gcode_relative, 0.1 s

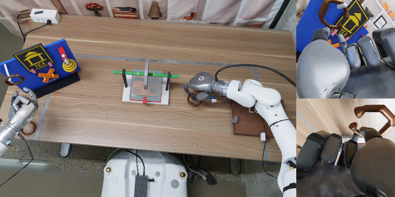R 540 -186 77, 1 8 -100, -83 -56 -5, 5, tips -53 -157 226, -54 -171 227, -28 -136 138, -7 -141 132, 7 -153 121. L 471 518 194, 86 49 13, 48 -87 9, 23, tips -63 150 220, -63 183 219, -32 148 126, -15 158 120, 5 161 111. Camera 110 -17 1036, 39 2 -92, 5 -100 0

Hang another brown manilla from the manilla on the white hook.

T1 G91 G1 X-9.3 Y20.3 Z10.8 A3.5 B2.6 C-1.4 S0.0
T2 G91 G1 X5.3 Y-25.2 Z-6.3 A-4.0 B1.7 C-1.4 S26.2
